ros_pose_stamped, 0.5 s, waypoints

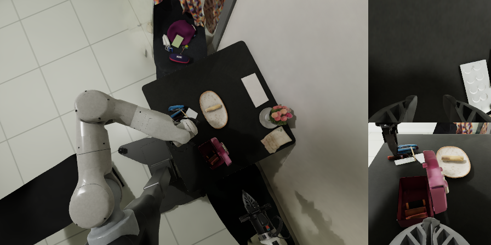R 455 -98 206, 0 87 -50, 100 0 0, 0. L 335 265 91, 5 -3 -100, -15 99 -4, 26. Camera 316 275 940, 4 6 -100, 91 -42 1
right_pose: {position: {x: 0.4545, y: -0.0977, z: 0.2056}, orientation: {x: -0.613, y: -0.612, z: -0.353, w: 0.354}}
right_gripper: {position: 0.0000}
left_pose: {position: {x: 0.3352, y: 0.2648, z: 0.0908}, orientation: {x: -0.077, y: 0.997, z: -0.017, w: 0.025}}
left_gripper: {position: 0.0259}

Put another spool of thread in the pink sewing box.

right_pose: {position: {x: 0.4545, y: -0.0977, z: 0.2057}, orientation: {x: -0.612, y: -0.613, z: -0.354, w: 0.354}}
left_pose: {position: {x: 0.2989, y: 0.3548, z: 0.0757}, orientation: {x: -0.055, y: 0.998, z: -0.003, w: -0.001}}
left_gripper: {position: 0.0251}
